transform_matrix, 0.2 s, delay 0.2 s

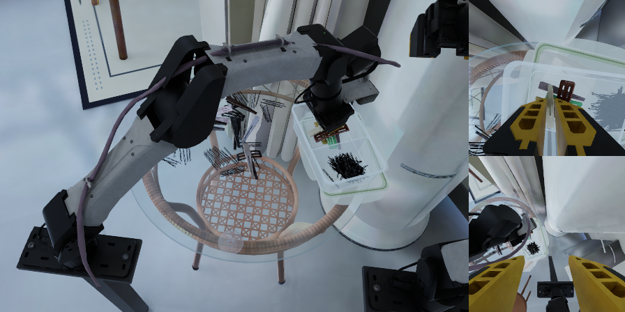R 275 -255 309, 46 -2 -89, 2 -100 3, 60. L 338 -141 45, 19 -25 -95, -86 -51 -4, 9. Camera -199 1 695, 54 7 -84, 12 -99 0
right matrix: 0.889 0.016 0.457 0.275 0.027 -0.999 -0.017 -0.255 0.457 0.028 -0.889 0.309; gripper: 0.060
left matrix: 0.471 -0.861 0.189 0.338 -0.824 -0.507 -0.255 -0.141 0.315 -0.036 -0.948 0.045; gripper: 0.009

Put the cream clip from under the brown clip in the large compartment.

right matrix: 0.889 0.017 0.457 0.275 0.027 -1.000 -0.015 -0.255 0.456 0.026 -0.889 0.308
left matrix: 0.473 -0.856 0.206 0.340 -0.815 -0.515 -0.267 -0.146 0.335 -0.042 -0.941 0.053; gripper: 0.005
